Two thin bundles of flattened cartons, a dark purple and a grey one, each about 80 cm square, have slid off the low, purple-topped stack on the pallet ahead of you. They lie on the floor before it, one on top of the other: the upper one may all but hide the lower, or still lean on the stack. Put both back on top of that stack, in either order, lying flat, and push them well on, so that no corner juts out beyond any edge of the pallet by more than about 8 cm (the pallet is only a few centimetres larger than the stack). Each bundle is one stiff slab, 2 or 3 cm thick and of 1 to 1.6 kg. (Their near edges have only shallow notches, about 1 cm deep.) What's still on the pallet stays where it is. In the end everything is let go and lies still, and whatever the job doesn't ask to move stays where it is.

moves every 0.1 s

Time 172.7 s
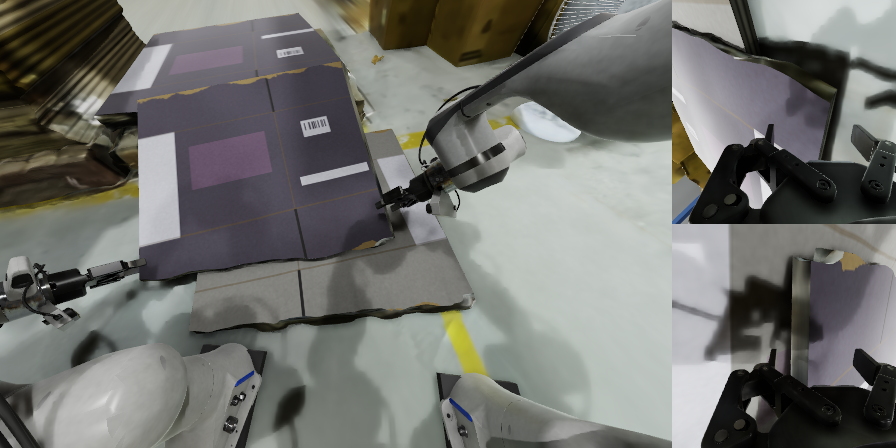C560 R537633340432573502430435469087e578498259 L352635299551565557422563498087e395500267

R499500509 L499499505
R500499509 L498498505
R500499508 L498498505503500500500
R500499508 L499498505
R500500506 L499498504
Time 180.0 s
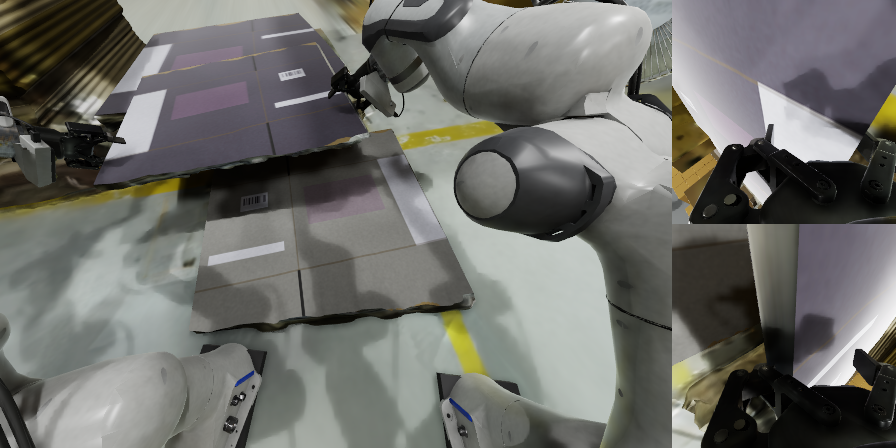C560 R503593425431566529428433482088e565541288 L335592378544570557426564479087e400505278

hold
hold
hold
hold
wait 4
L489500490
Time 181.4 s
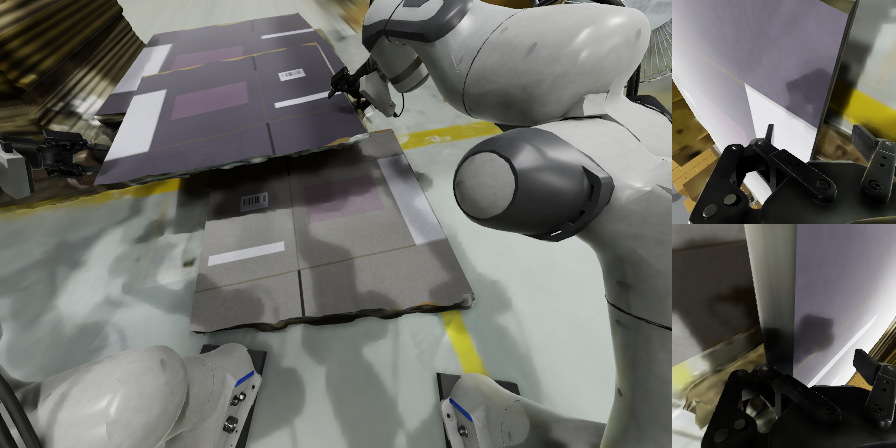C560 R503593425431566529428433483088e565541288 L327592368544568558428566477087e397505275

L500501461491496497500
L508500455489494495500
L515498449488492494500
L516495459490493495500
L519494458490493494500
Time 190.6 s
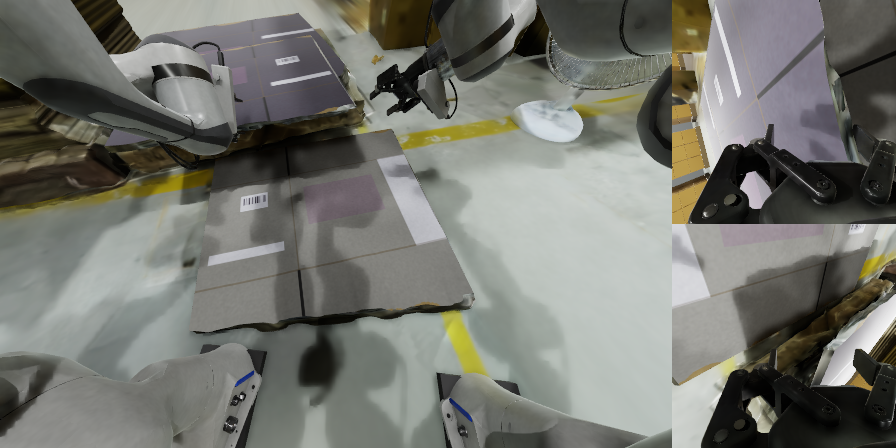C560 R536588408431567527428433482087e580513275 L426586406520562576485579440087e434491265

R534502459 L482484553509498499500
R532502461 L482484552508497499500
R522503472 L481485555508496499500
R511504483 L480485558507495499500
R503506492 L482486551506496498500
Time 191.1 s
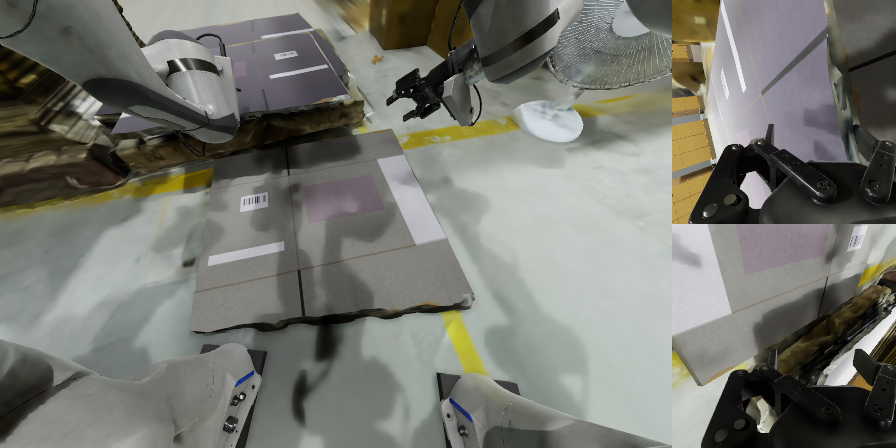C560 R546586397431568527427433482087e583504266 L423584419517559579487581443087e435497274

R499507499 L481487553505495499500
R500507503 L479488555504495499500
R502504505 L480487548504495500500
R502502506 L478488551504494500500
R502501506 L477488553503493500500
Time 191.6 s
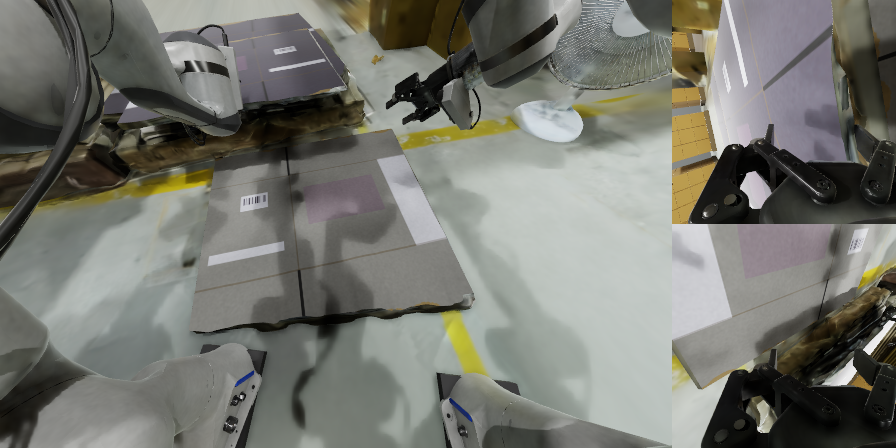C560 R546587396431568527428434482087e584503265 L419584435513557581490582443087e437506285

R501501506 L478489547503494500500
R499501505 L477489550504494500500
R499501505 L475490552504493500500
R499500505 L477490547504494500500
R499499504 L476490549504494500500
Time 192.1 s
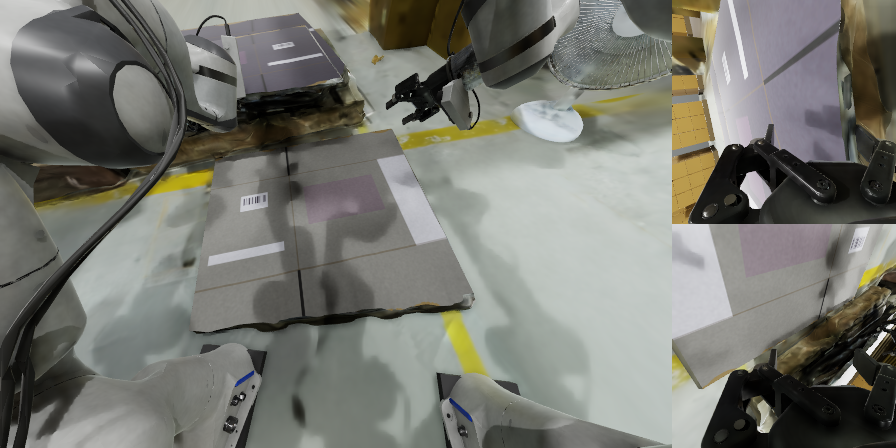C560 R546588396431567527428433482087e584504266 L416583448508557582494582443087e438516293

R500499503 L476491552503494500500
L479491546503495500500
L480492548503495500500
L480494551503495500500
L482496546503496500500
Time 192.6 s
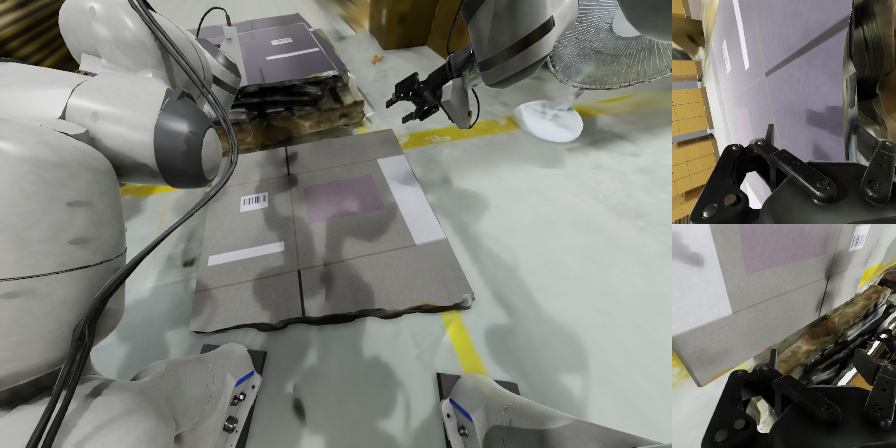C560 R546588397431567528428433482087e584504267 L410582463501557582498582443087e438533302

R500500498 L483499540503497500500
R500500498 L486503528
R500500498 L485505518
R500500498 L486503505
R499500498 L486500496
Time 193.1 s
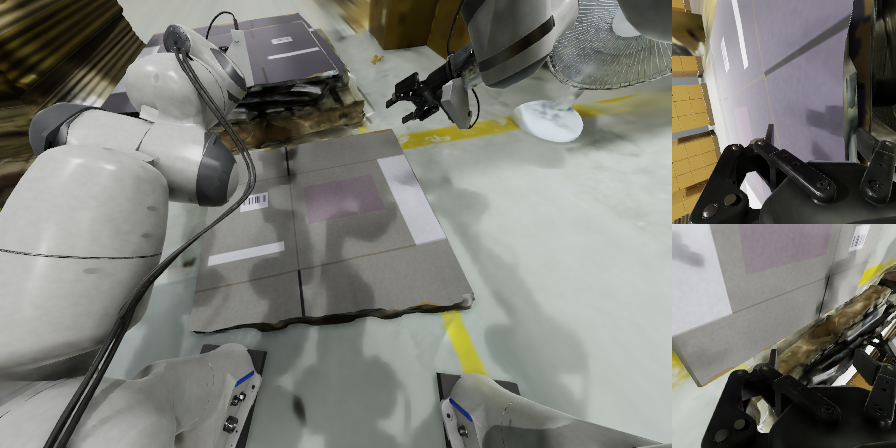C560 R546588397431567528428433482087e584504267 L411586470499556583499583444087e436546307

R500500498 L489494482
R500500498 L492492470
R500500498 L495492456500501499500
R499500498 L498492444497502499500
L499493450496502499500
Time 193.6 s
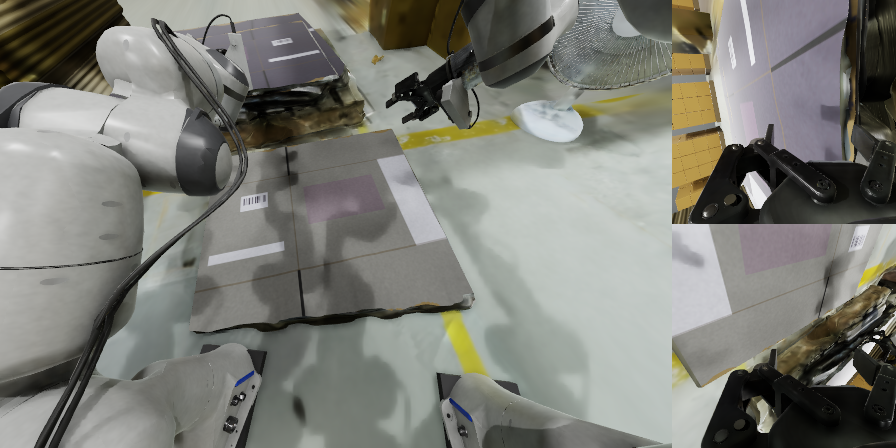C560 R546588397431567527428433482087e584504267 L410584465498553585499585447087e438538304

L501496444494504498500
L501503439493506498500
L500508436492507498500
L499507432491509498500
L499505430491510498500
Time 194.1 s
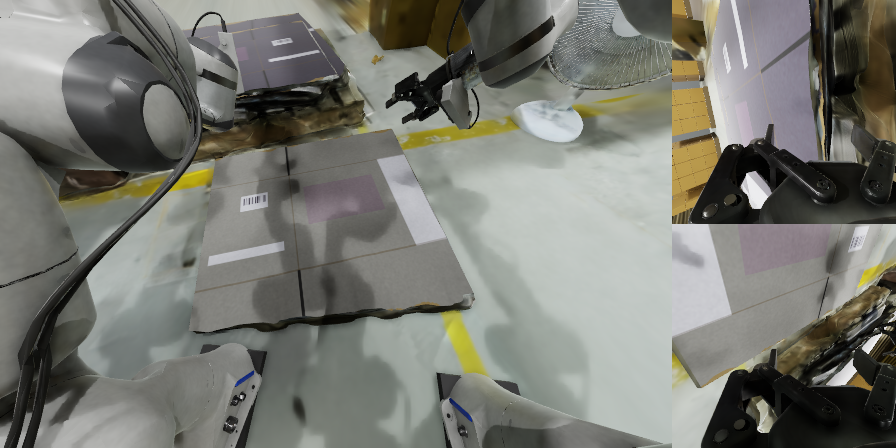C560 R545588397431567527428433481087e584504267 L410582450501557582497582443087e437519295

L500503430492511497500
L502503439493511496500
L504502444494511496500
L505502450494510497500
L505502454495509497500
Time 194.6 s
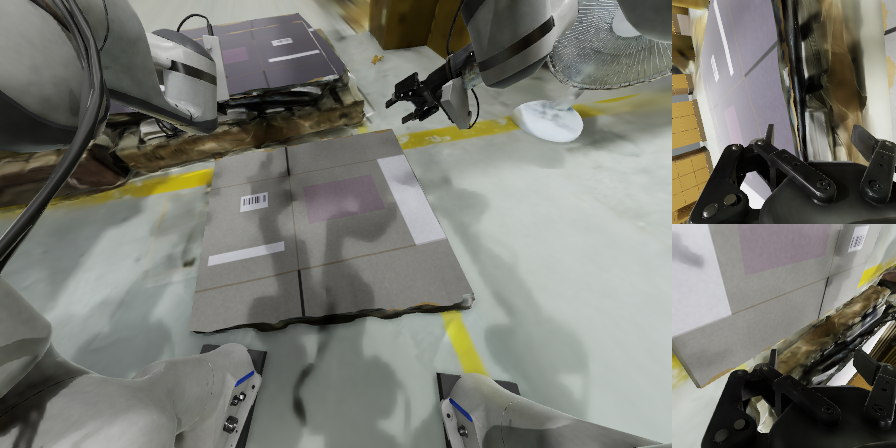C560 R545588397431567527428433482087e584504267 L408581435508562578493578438087e434506285

L505502459496508497500
L504502464496508498500
L503502468497508498500
L502502471497507498500
L501502473498507499500
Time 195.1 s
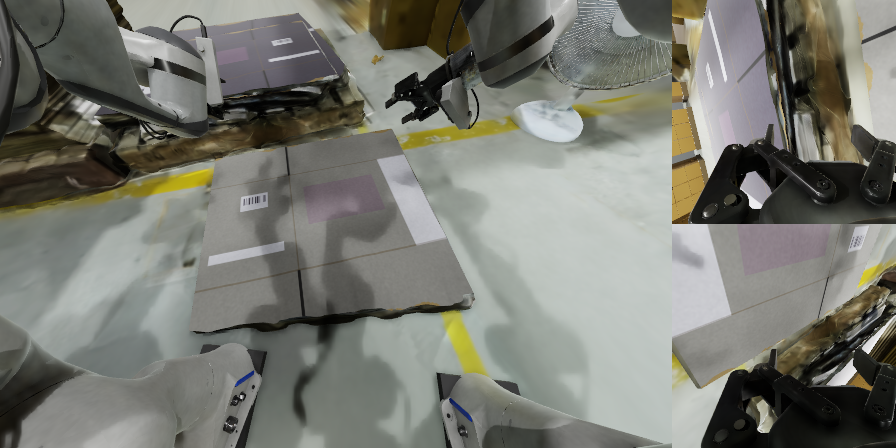C560 R545588397431567527428433482087e584504267 L409581428512564576492577436087e433501280

L501501474498507499500
L502501475498507499500
L502500478498506499500
L502500481499505499500
L501501484499505498500
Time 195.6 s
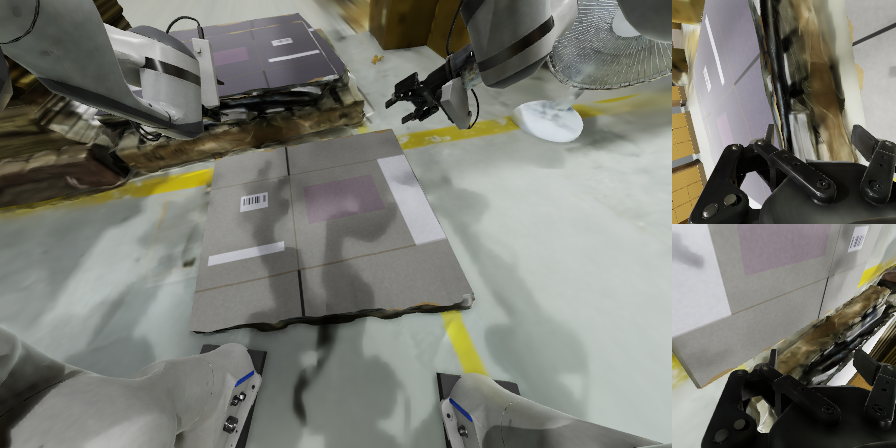C560 R545588397431567527428433482087e584504267 L409581425513565575490576435087e432499278

L501501485499505498500
L501501486499504499500
L501501487499504499500
L501500488500504499500
L501499492
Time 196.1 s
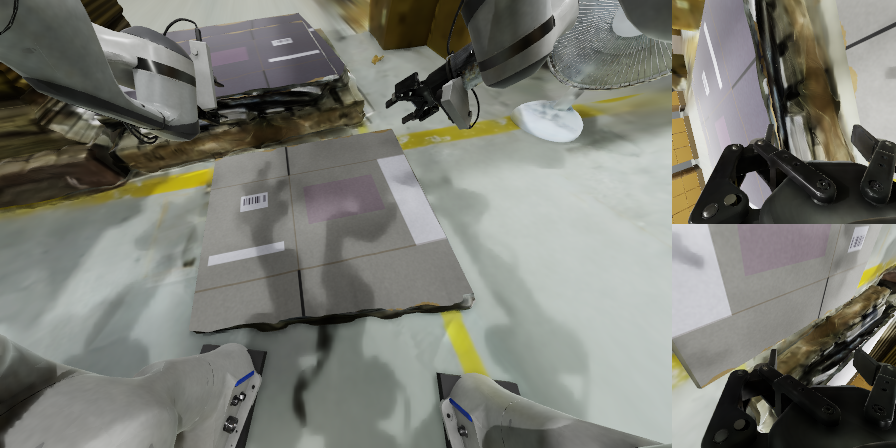C560 R545588397431567527428433482087e584504266 L409582422516566573489575435087e431498276

L501499495
hold
hold
L501501502
L499501503
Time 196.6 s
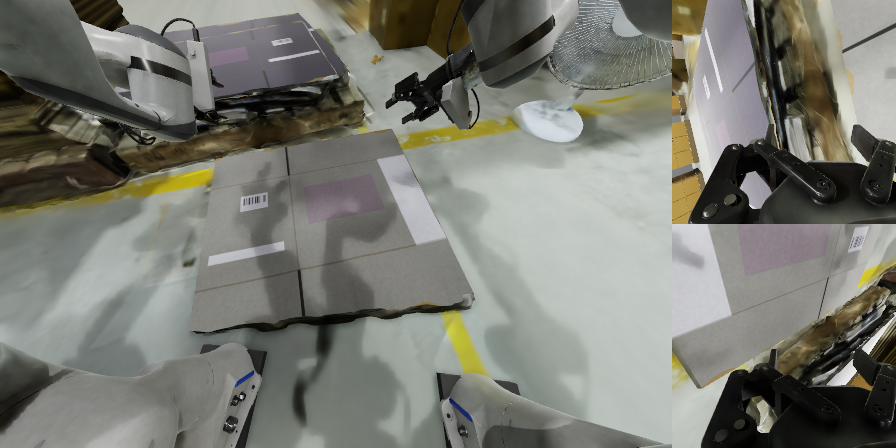C560 R545588397431567527428433482087e584504266 L409581420518566573488575435087e430497275

L498501503
L498501503
L498501503
L498501503
L498501503
L498501503
R509512497499499498500 L494509492499504502500
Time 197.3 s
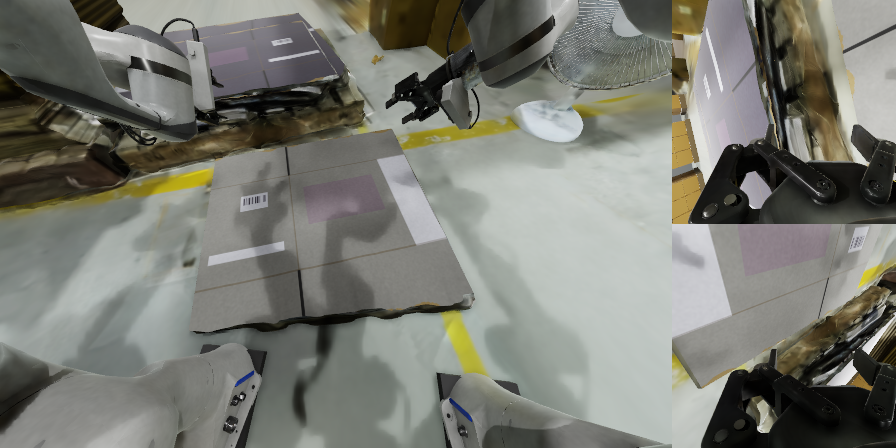C560 R545588397431567527428433482087e584504266 L409581420518565573489576435087e430497275

R518524493498498495500 L490516481498509504500
R524535491497498494500 L488523470497512505500
R527540490496497493500 L486525462497514505500
R526542491497496493500 L488523458497516505500
R526543492497496493500 L491520455497517505500
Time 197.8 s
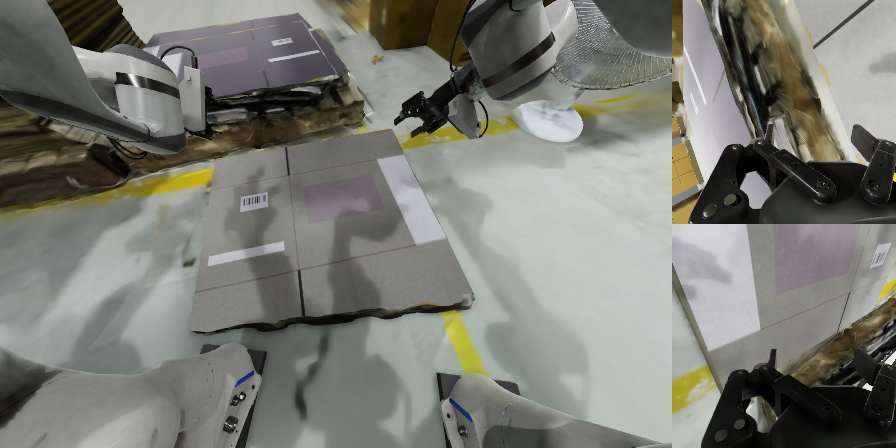C560 R555600392438575522422440484087e585505267 L403591412523569568473572436087e427496274

R525543493497496493500 L493518454498517504500
R526543493497496493500 L494518453497517504500
R526543494498495493500 L493519452497517505500
R526544494498495493500 L493520452497517505500
R525544494498495494500 L493520452496517506500
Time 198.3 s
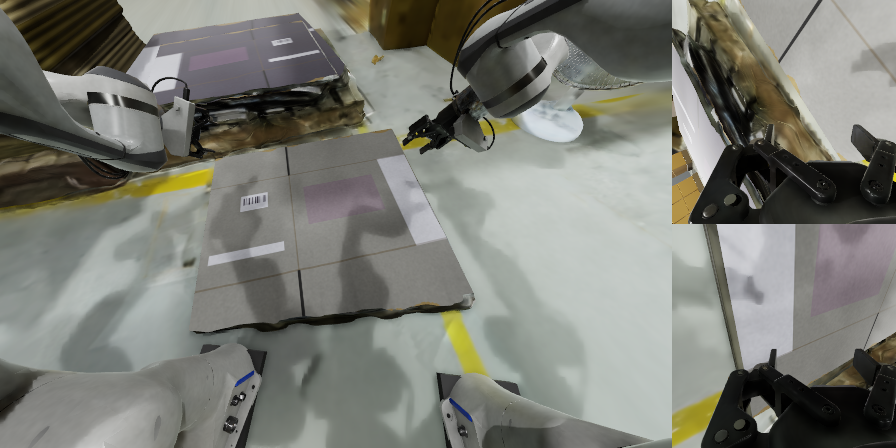C560 R566615387445582515417447485087e586508270 L398600398531573561456568442087e423494271

R525544495498495494500 L493520452496517505500
R523544496498496494500 L492520452496517505500
R522544497499496494500 L491521451496518505500
R520542499499496494500 L492520453496517505500
R515541501500496495500 L492520453496517505500
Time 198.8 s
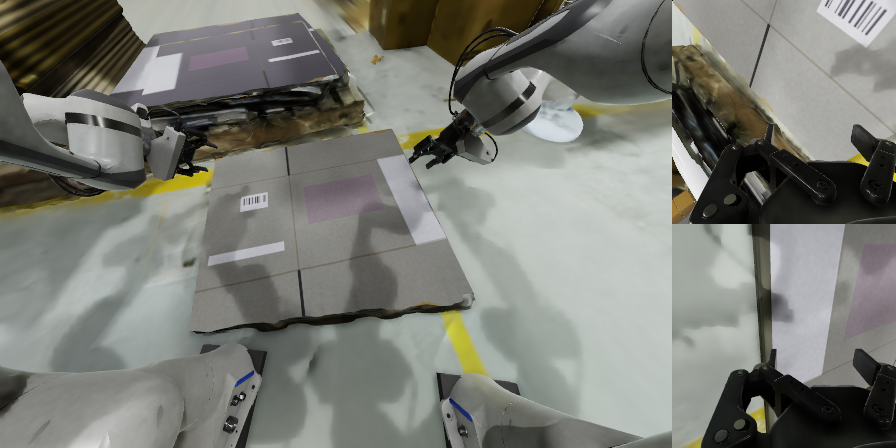C560 R575629382451587508413452485087e588513274 L393610384537578551439562450087e420493269

R510540502500497496500 L492520453496517506500
R507538504501497497500 L492519454497517505500
R502538506502497497500 L492519453497517505500
R499537507502498498500 L491520453496517505500
R497535508502498499500 L491520455496516505500
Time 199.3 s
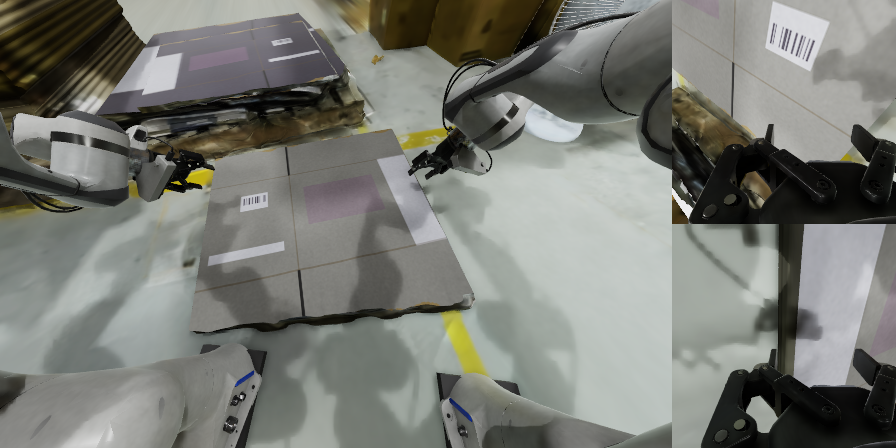C560 R577641380454589506412456485087e588517277 L389619370540582541426555463087e417493268

R497526508502498499500 L491521455496516505500
R497517510503498500500 L490523455496517506500
R498510512503498500500 L491523457496516505500
R498506512503498501500 L491526458496516505500
R499505512503498501500 L491529459495516505500
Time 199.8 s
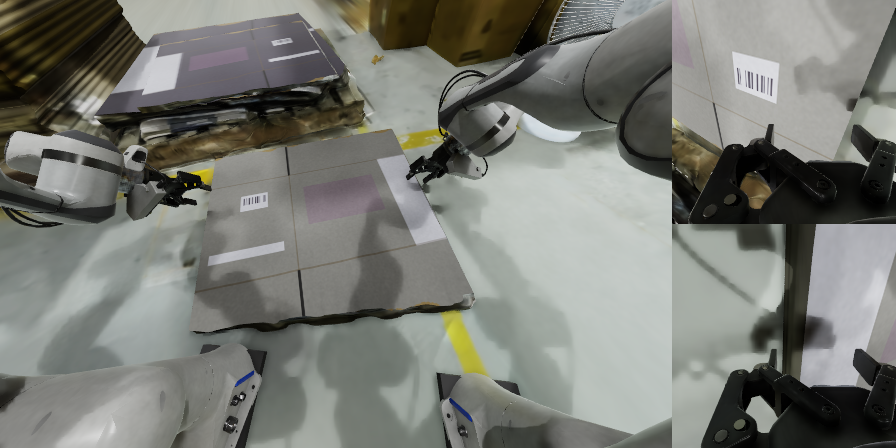C560 R576645379455589506411457484087e587519279 L385628356541586531416549477087e415494268

R499506511503498501500 L492526465496513504500
R498506509 L495527471496511504500
R498505507 L498526476496509503500
R498503505 L499525480496507503500
R498500503 L498519485497505502500
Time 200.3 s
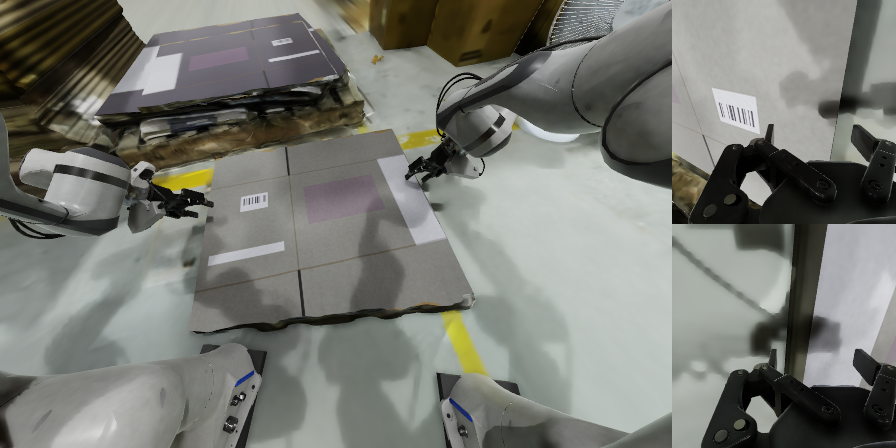C560 R576647382455589506412457481087e588522280 L383637348541588524412545486087e414496271

R499498501 L498517489497503502500
R500497500 L499515492498502502500
R500498499 L499514494498502502500
R500498499 L500514496
R499499498 L500514498
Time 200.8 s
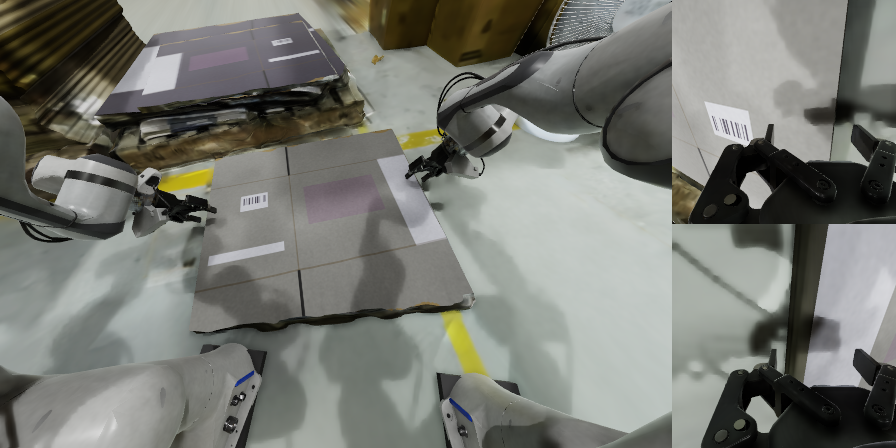C560 R576647382454589507412456482087e588522280 L384641345542588521411545489087e413498274

R499499498 L499514499
R499499498 L499513499
R500499498 L498511500
R500499498 L497508500
R500499498 L497505501
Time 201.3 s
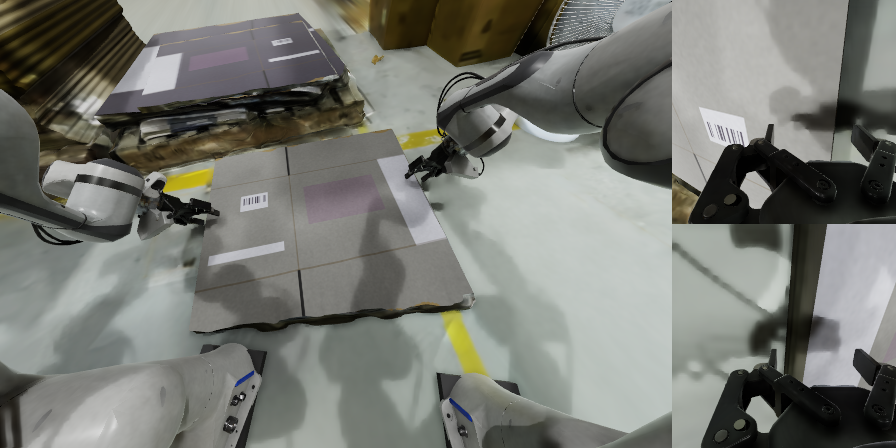C560 R576647382454589507412456482087e588522280 L385644345542589521411544489087e413499275

R500499498 L497504501
R500499498 L497503502
R500499498 L497503502
R500499498 L497503501
R500499498 L498502501
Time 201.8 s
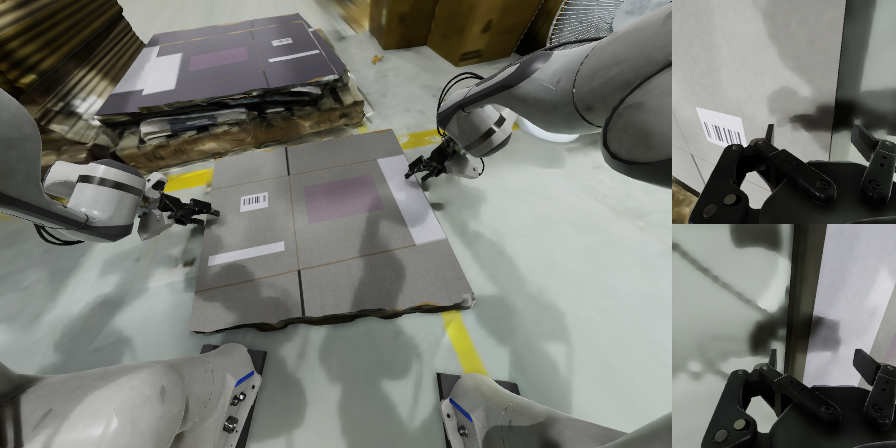C560 R576647382454589507412456482087e588522280 L384645345541589521411543489087e413499276

R500499498
R500499498
R500499498
R500499498
hold
hold
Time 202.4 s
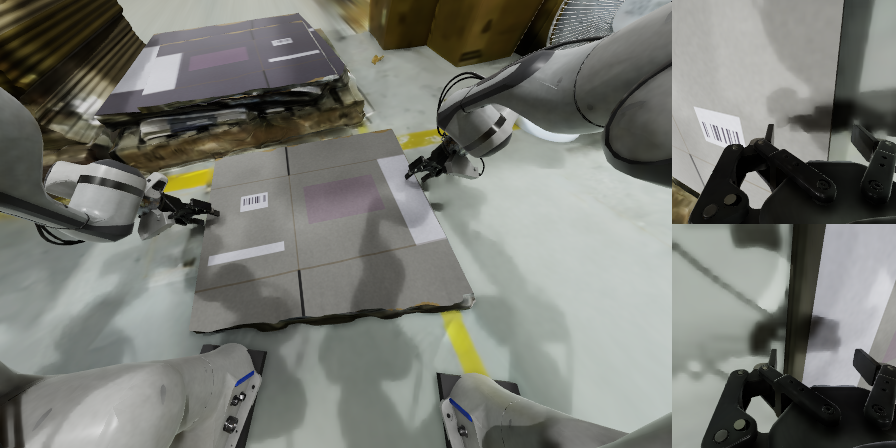C560 R576647382454589507412456482087e588522280 L384645345540589521411543489087e413499276

hold
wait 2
R496502500 L506501500
R493503499 L511502501
R493503499 L511502501
R490503499 L513502501
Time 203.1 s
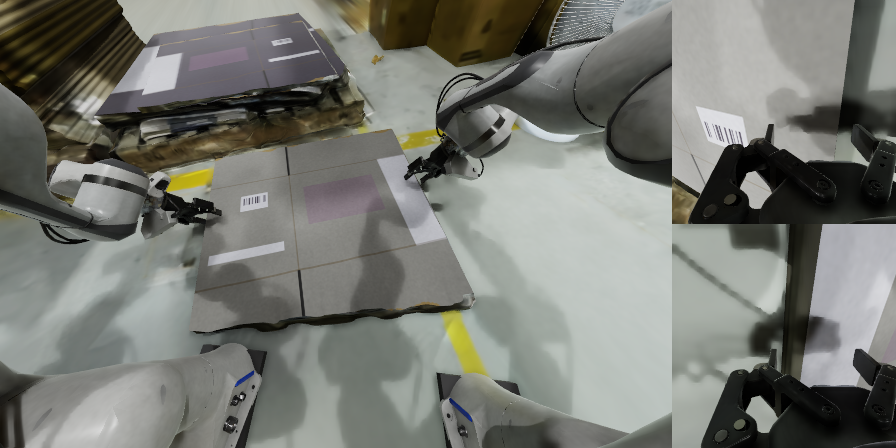C560 R575647381454589506412456482087e588521280 L386646346541589521411544489087e413500276

R488502500 L513502499
R488501501 L513501499
R491501501 L511501497
R491500501 L511500497
R491500501 L512500497
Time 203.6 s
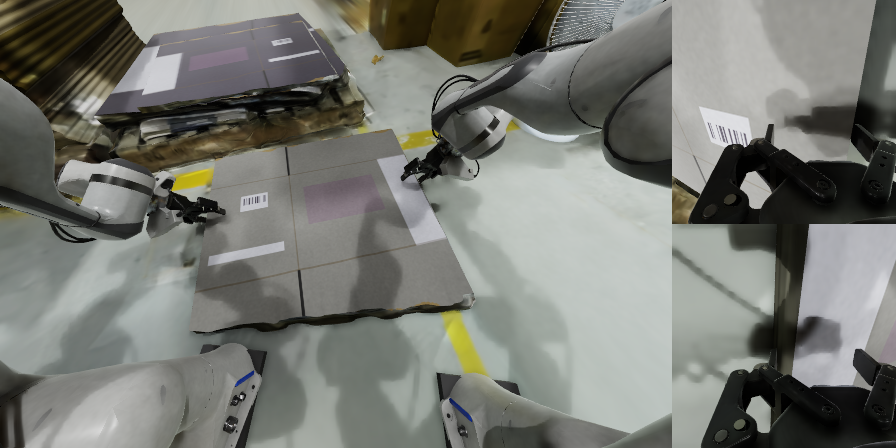C560 R572647381454588506412456481087e587521280 L388646347541589521411544489087e414500277

R490500501 L513499497
R490501501 L514499497
R492501501 L511498497
R492500501 L511498496
R492500501 L511497496
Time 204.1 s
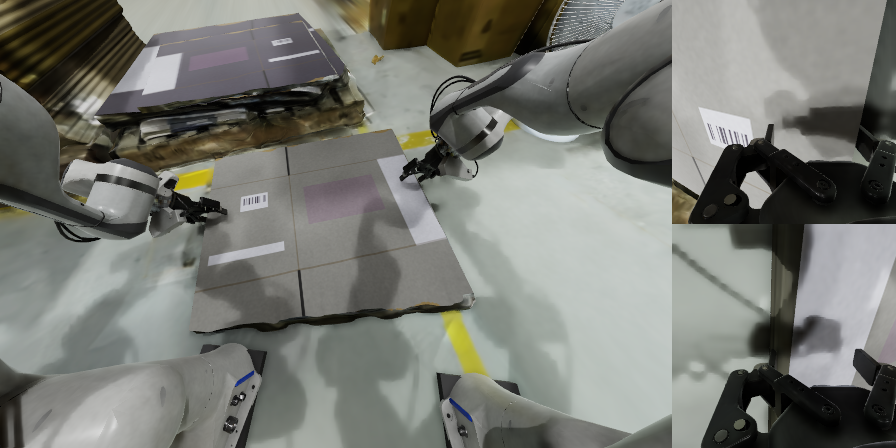C560 R571647381454589507412456481088e586521280 L390647348540589521410543488087e414500277

R492500501 L511497496
R492500501 L511497496
R492500501 L511497496
R492500501 L511497496
R492500501 L510496496
R492500500 L510496496
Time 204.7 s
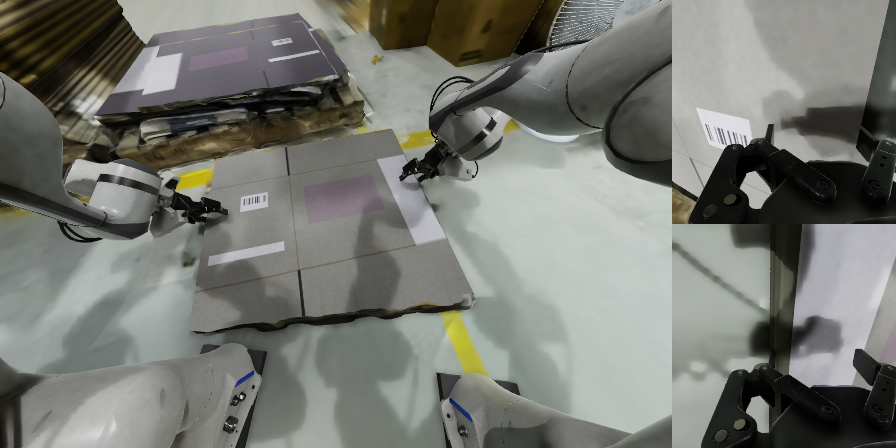C560 R571647381455589507412457482088e586520280 L390647348538590521410541488087e415499277

R492500500 L510496496
R492500500 L510496496
R492500500 L510496496
R492500500 L510496496
R486496499 L516492497
R479492498 L522488498
R476486498 L526482499
R472479497 L529475500500501497500
R471468496500499502500 L528464500502502496500
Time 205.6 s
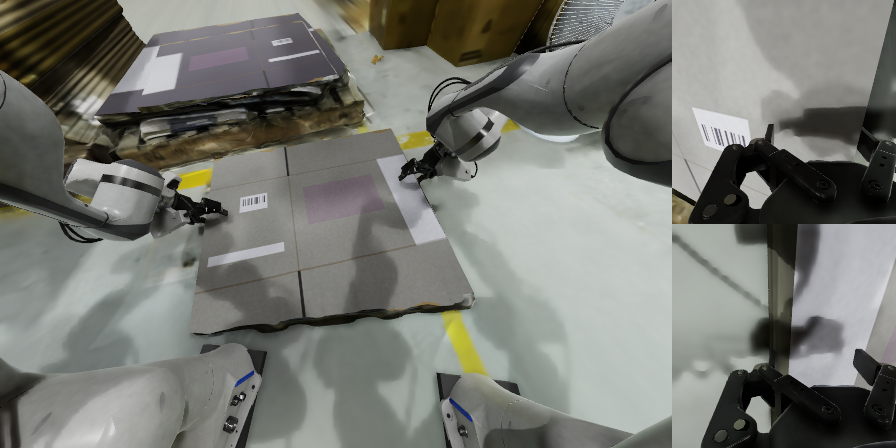C560 R570647381457590509411458483088e585519279 L390647346535591521409538485087e416498275

R470457495501498503500 L528453503504503495500
R467445494505498504500 L524441503508504496500
R464437492508497505500 L521433503511504496500
R459431490511497506500 L516427500514504497500
R456428487513496507500 L513424498516504498500
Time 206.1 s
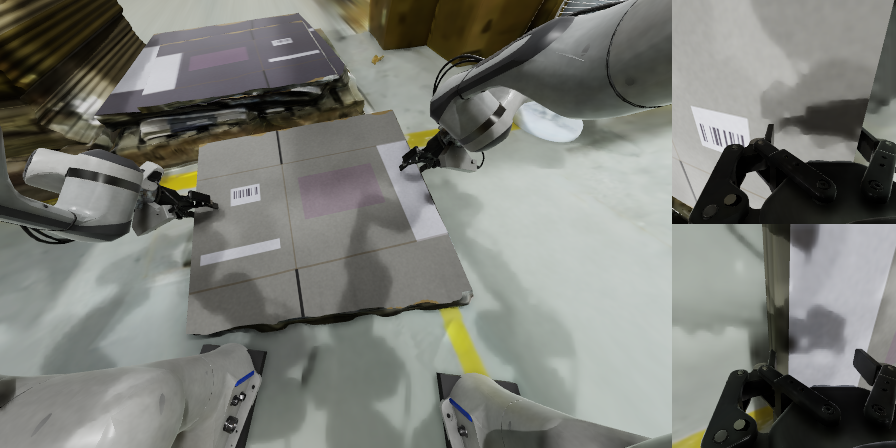C560 R567632383457589518410461480088e584510272 L388633346533590529408538487087e417491263

R455427485514496508500 L511422497518505499500
R455427483514495508500 L511422497519506499500
R455429483514495508500 L511422498520507499500
R455429484514494508500 L510422499520507499500
R452436489513494507500 L507428504518507499500
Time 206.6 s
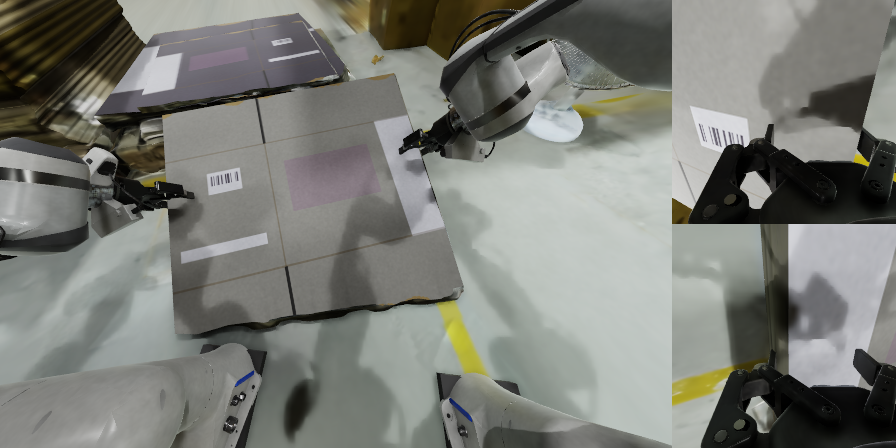C560 R561611382454582534412462473088e582498260 L382613343529584545407537492087e417484244

R449442494511494506500 L504434509517507499500
R443455505508494505500 L498447520513507499500
R438466515506493505500 L493458529510508498500
R445476513503494505500 L500468528507508497500
R442481521502494506500 L497474535506509497500
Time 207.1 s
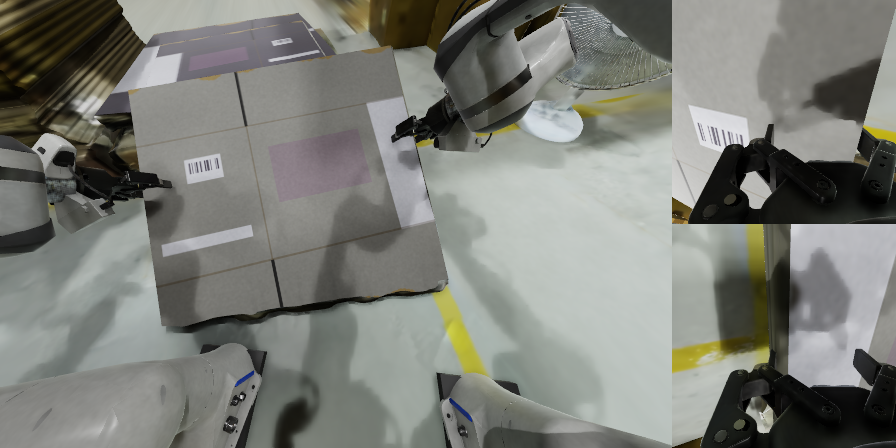C560 R553601383453578541412464468088e580495255 L373602345526580554406534494087e417483237

R438483529501495506500 L494478540505509496500
R441485529501495506500 L497481539504509496500
R436486534500495505500 L493482543504508496500
R434486537500495505500 L490482546504508496500
R439486533500495505500 L496482542505508496500
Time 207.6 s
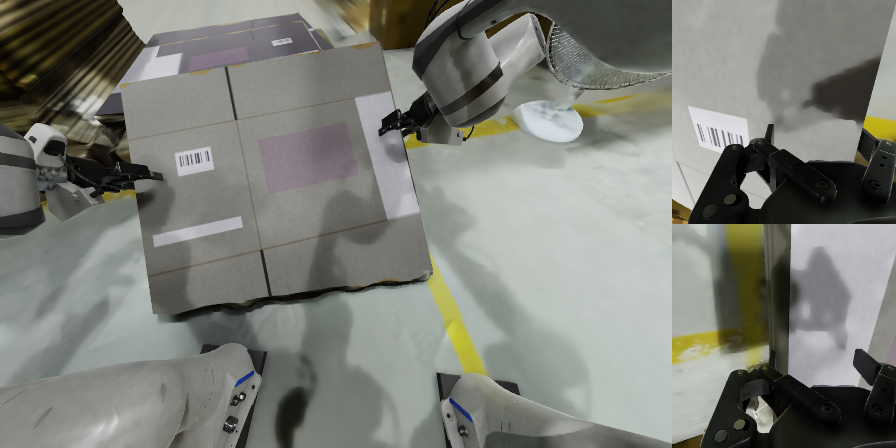C560 R543600391452578541413464468088e578499261 L364601353526580554406534495087e415485246

R437485535500495505500 L493482544505508495500
R436485537500495504500 L492482546505508495500
R441485532500495504500 L497481542505508495500
R438485534500495504500 L494481545505508495500
R437486536500495505500 L492482547505508495500
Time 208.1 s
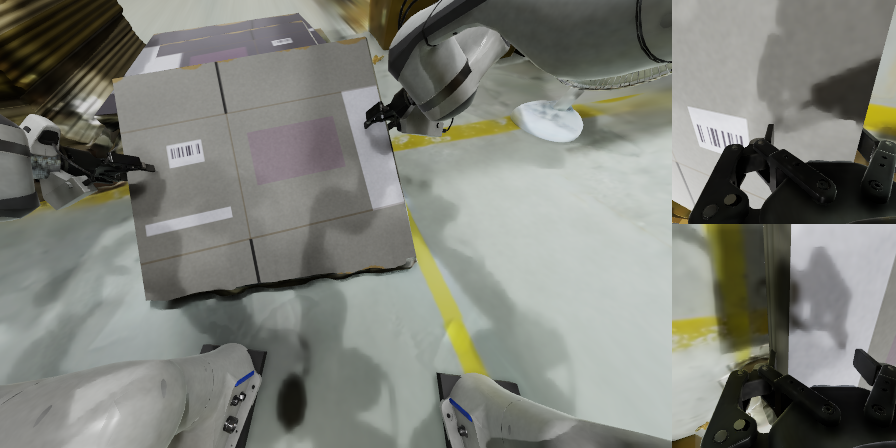C560 R534600400452577541413464467088e575504267 L355601360525580554406533494087e412488256

R442486531500495505500 L498482542505508495500
R439486533500495505500 L495482544505508495500
R437486534499494504500 L493482546504508495500
R442486529499494504500 L497482541504508495500
R439485532499494504500 L494483543504508495500
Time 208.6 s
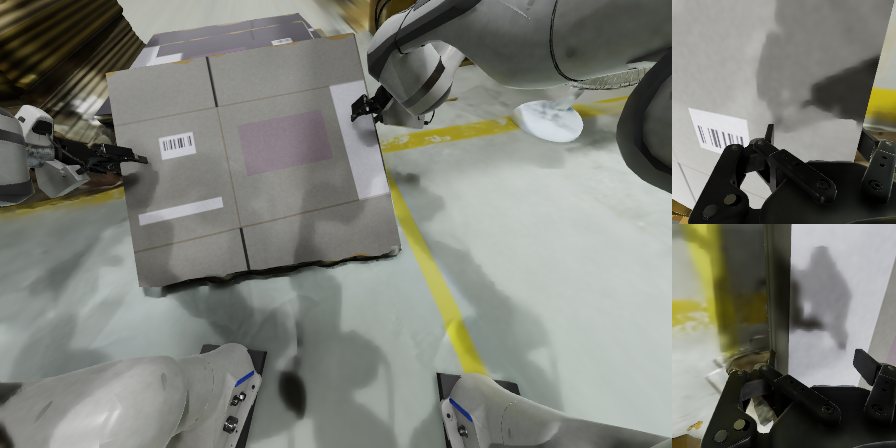C560 R523600411452577542413464466088e570513274 L344600370525580555406533495087e408494266

R437486534499495504500 L493483545504507494500
R442486529500495504500 L498483541504507494500
R441488530500495504500 L497485542503507494500
R440490530499495504500 L496487543503507494500
R445494527498495504500 L500492540502507494500
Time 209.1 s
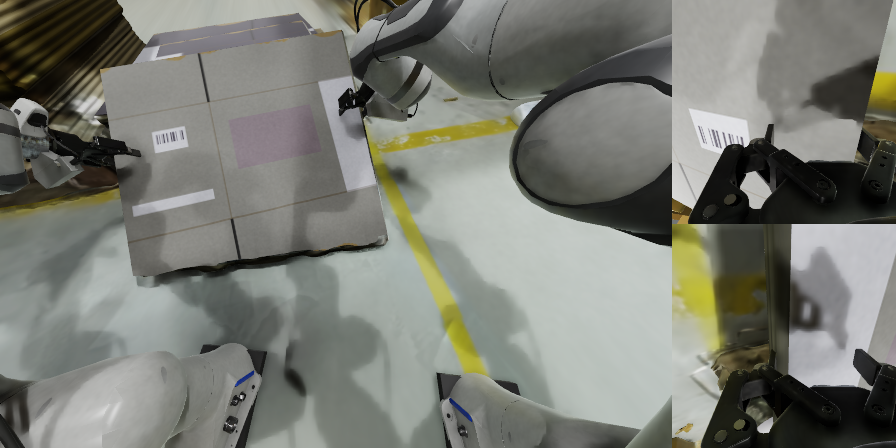C560 R513600420451577541413463466088e565524281 L334600379525580555406532495087e404501274

R449498523498495503500 L504497537502507494500
R458504516498496503500 L512503531501507493500
R464507510498496503500 L517506526501507493500
R472506507498496503500 L517505522501507493500
R477504504498496503500 L514502519502507493500
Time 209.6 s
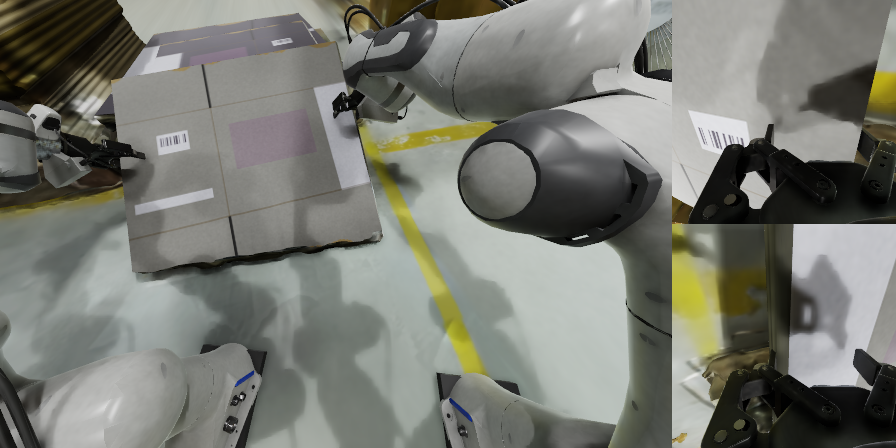C560 R509606425451578539414462466088e562535285 L330607383525581553406533494087e400508280

R487501504498496502500 L507497515502507493500
R495499503498496502500 L500494512503507493500
R497496503499497502500 L499490510503506494500
R503496504499497502500 L493492509503505496500
R507496504499497502500 L489493508503504497500
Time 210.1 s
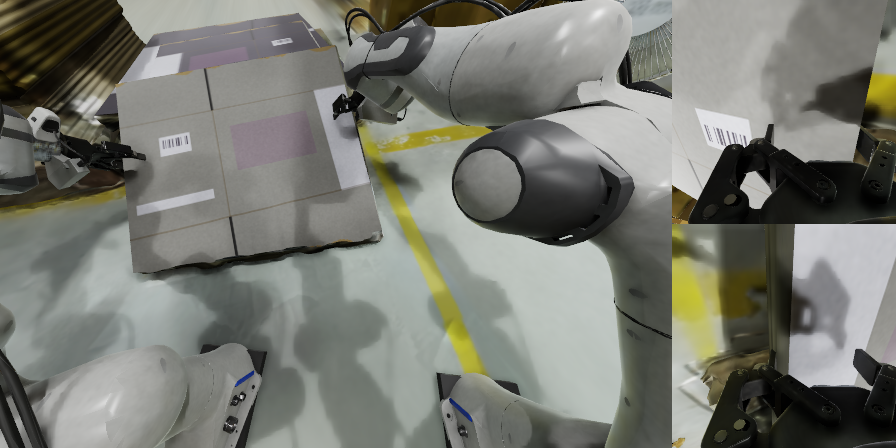C560 R508607426450578538414462466088e562537286 L330608383530580552407537497087e397510281

R510497505499497502500 L486493508503504498500
R513498506500497501500 L484495506502503499500
R515499507 L482498504502503499500
R518501507 L480502501
R520503506 L478505498
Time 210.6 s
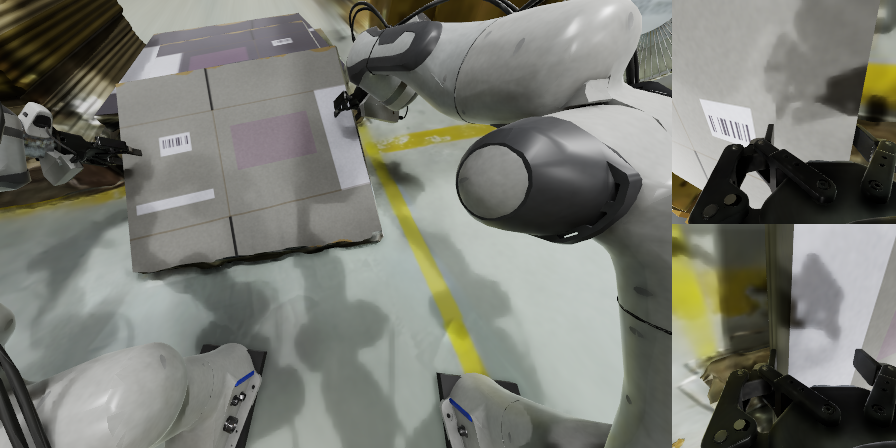C560 R510605426449577537415460466088e564537286 L328605385533578553408539500087e396511281

R521504506 L477506497
R519504505 L479507496
R516504505 L481508497
R513504504 L484508497
R512504504 L485508497
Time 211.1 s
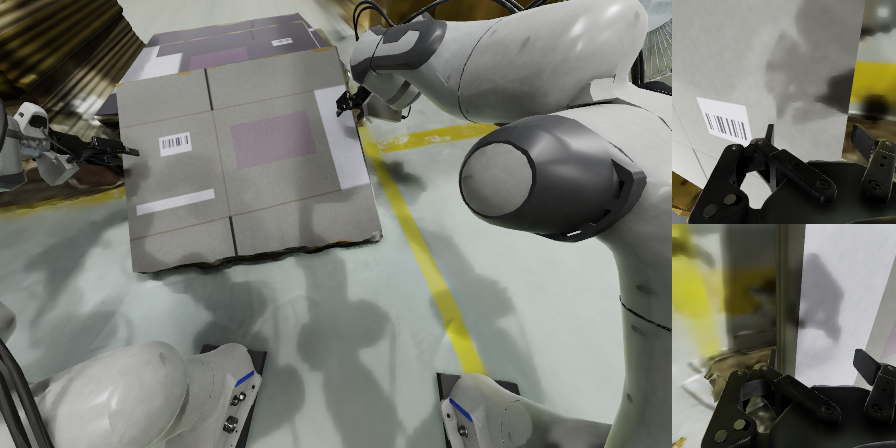C560 R511606427449577537415460466088e565537287 L327605385533578553408539500087e394513282

R512504504 L485507497
R513504504 L485507497
R512504505 L486506497
R508504505 L490505498
R503504504 L495503499
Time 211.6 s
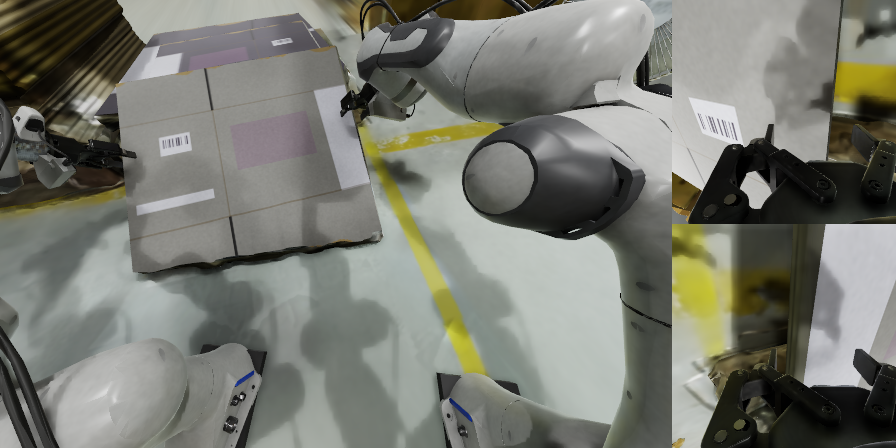C560 R515606427448578536416460464088e566538287 L323606384534578553408540500087e391515282

R498503502
R497501501 L502500500
R498500500 L503499499
L502499498
L501500497
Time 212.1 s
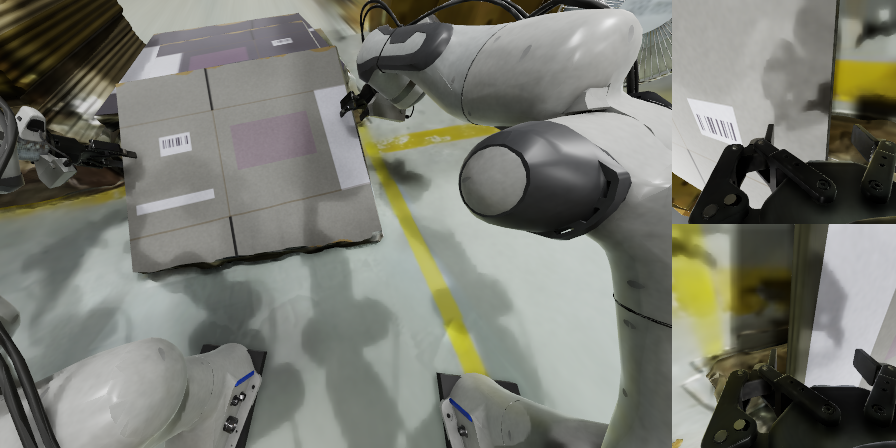C560 R514607428448577536416460464088e566540288 L323607385534578553408539501087e391516283

L501500497
L501499497
L501499498
L501499498
L501499498
L501499498
L501499498
R511505489499500500500 L499504486499499499500
